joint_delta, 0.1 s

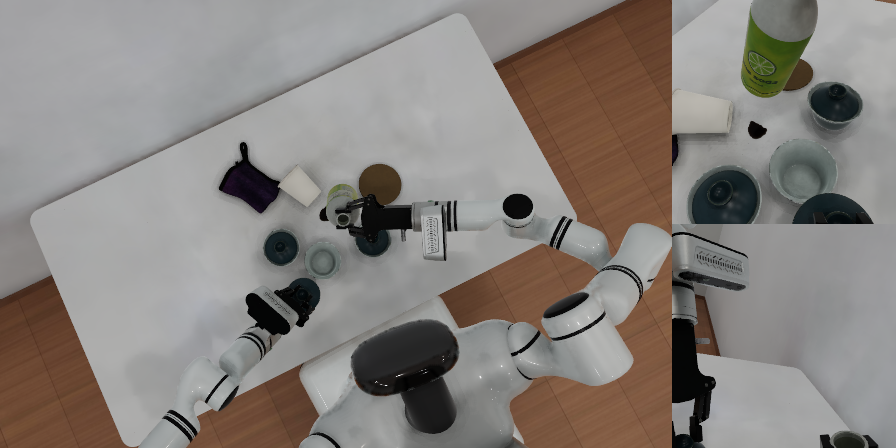R joints 4 86 -128 -97 140 27 -126, 332 -42 246, 46 85 -26, 86 -35 38, 26. L joints -22 -67 152 115 -50 -24 4, 242 104 131, 24 -56 -79, -92 -39 0, 26. Camera 180 49 1402, 13 -6 -99, -46 -89 0

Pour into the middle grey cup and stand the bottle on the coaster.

R490499533563544562510489 L500500500500500500500489
